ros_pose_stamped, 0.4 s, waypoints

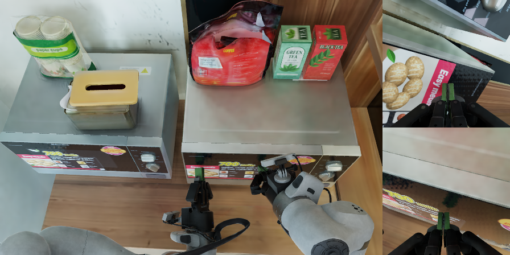R 607 220 226, 50 60 -63, 77 -64 0, 0. L 514 377 194, 78 53 33, -49 19 85, 0. Camera 236 157 1122, 37 31 -88, 55 -83 -6
right_pose: {position: {x: 0.6066, y: 0.2198, z: 0.2259}, orientation: {x: -0.815, y: -0.386, z: -0.391, w: 0.183}}
right_gripper: {position: 0.0000}
left_pose: {position: {x: 0.5137, y: 0.3770, z: 0.1937}, orientation: {x: 0.152, y: 0.557, z: 0.619, w: 0.532}}
left_gripper: {position: 0.0000}

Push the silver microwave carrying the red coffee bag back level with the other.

right_pose: {position: {x: 0.6393, y: 0.2320, z: 0.2359}, orientation: {x: -0.812, y: -0.374, z: -0.414, w: 0.170}}
right_gripper: {position: 0.0004}
left_pose: {position: {x: 0.5342, y: 0.4075, z: 0.1997}, orientation: {x: 0.148, y: 0.543, z: 0.632, w: 0.533}}
left_gripper: {position: 0.0002}
